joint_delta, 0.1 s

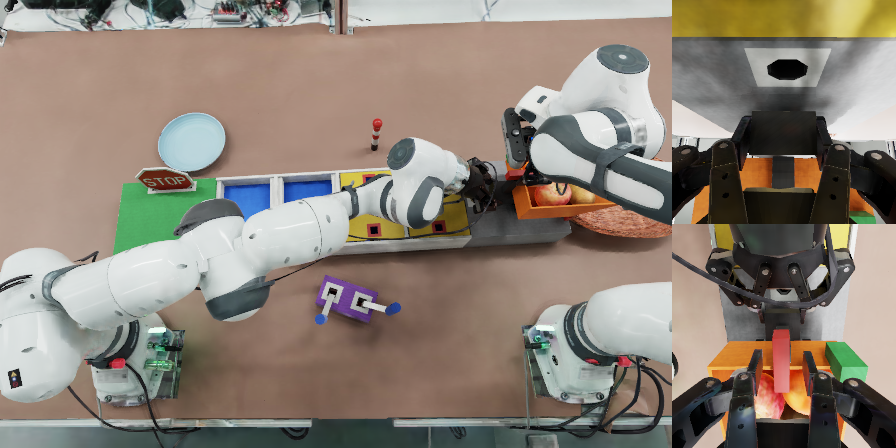R joints 3 -31 18 -157 12 127 -79, 335 -395 220, 0 0 -100, 100 4 0, 38. L joints -75 75 11 -41 -58 158 -122, 332 -372 119, 3 -76 -65, 100 5 -1, 51. Camera -80 9 1036, 34 2 -94, -1 -100 -2

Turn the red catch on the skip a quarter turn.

R498506503510499494509501 L499503498504499503503460
